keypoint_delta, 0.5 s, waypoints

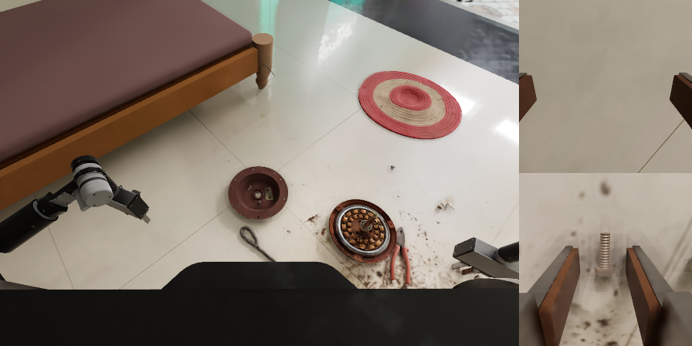R 668 864 174, 0 100 0, 85 0 -53, 25. L -411 777 327, 0 100 -1, 92 0 -38, 73. Base. Camera 878, 0 84 54, 100 0 0

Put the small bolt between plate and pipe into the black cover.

R499482499522500487479499514 L501500500502500499494499503 B500500500
